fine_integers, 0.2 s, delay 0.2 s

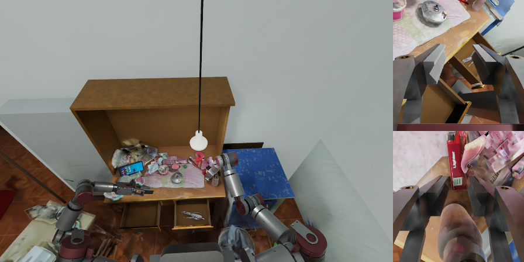R 549 -145 34, 27 6 -96, 64 -75 14, 26. L 408 245 160, 18 -76 -62, -70 -55 46, 35. Camera -90 -4 1200, 68 -4 -73, -5 -100 1
54902,-14451,3422,28685,10835,4305,2559,40814,24489,16019,21767,-7955,6227,3543

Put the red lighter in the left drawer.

54915,-14447,3326,28642,11013,4170,2654,40806,24482,16028,21765,-7961,6230,3648
